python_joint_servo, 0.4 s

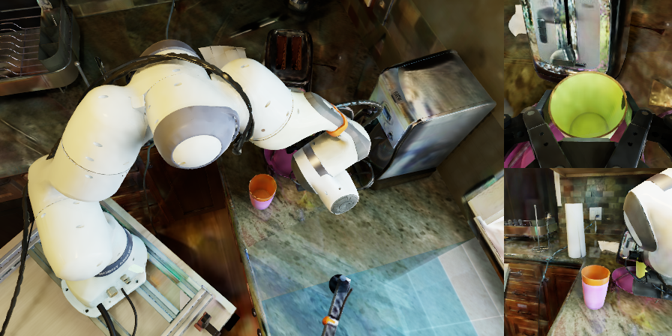R joints -23 35 -11 -114 86 110 -148, 603 -145 84, 57 70 -43, 77 -64 -1, 76. Camera 27 -413 1009, 36 29 -89, 63 -77 1
arm.servo_j([-0.403, 0.619, -0.188, -1.989, 1.508, 1.918, -2.581])
arm.gripper.move(0.076)

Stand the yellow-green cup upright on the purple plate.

arm.servo_j([-0.398, 0.642, -0.187, -1.980, 1.515, 1.938, -2.579])
arm.gripper.move(0.036)
